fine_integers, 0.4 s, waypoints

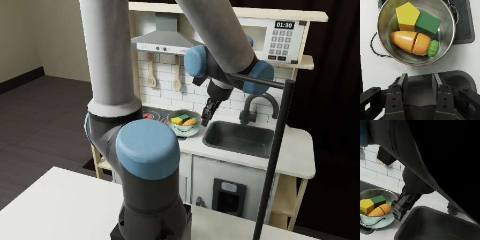R 412 -9 68, 14 30 -94, 99 -12 11, 35. Camera -379 -203 520, 82 30 -49, 35 -94 1
41206,-928,6844,-22064,-19974,-4621,3518

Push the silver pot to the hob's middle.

41044,-268,3888,-21966,-20098,-4570,3534
